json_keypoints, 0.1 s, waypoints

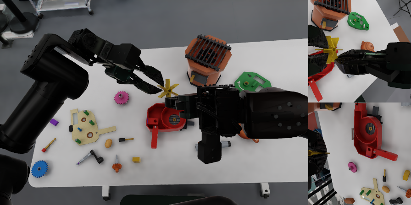R 451 10 228, 46 46 -76, -28 89 36, 3. L 482 43 260, -6 -65 -76, -87 40 -28, 10. Camera 155 -3 854, 42 9 -90, 3 -100 -9
{"right": {"points": [396.3, -44.7, 319.8, 454.2, 0.1, 224.0, 447.8, 20.2, 232.3]}, "left": {"points": [488.8, 120.2, 351.0, 468.8, 48.7, 255.5, 495.1, 36.6, 263.8]}}

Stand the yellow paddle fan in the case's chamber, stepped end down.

{"right": {"points": [397.0, -44.2, 320.4, 454.0, 1.1, 224.5, 448.4, 18.9, 231.6]}, "left": {"points": [492.3, 152.6, 389.9, 472.9, 81.4, 294.1, 499.1, 69.3, 302.5]}}
